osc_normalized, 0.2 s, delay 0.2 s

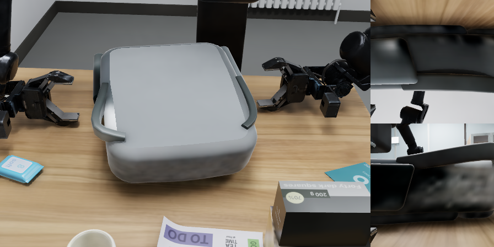R 218 -345 74, -4 100 0, 0 0 -100, 96. L 133 82 74, 19 -98 0, -1 0 100, 100. Camera 1016 -82 609, -80 -1 -60, -3 100 2

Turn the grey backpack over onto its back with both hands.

[-0.029, 0.114, -0.003, -0.003, -0.013, 0.096, -0.80, 0.024, -0.114, -0.010, 0.003, 0.016, 0.001, -0.79]
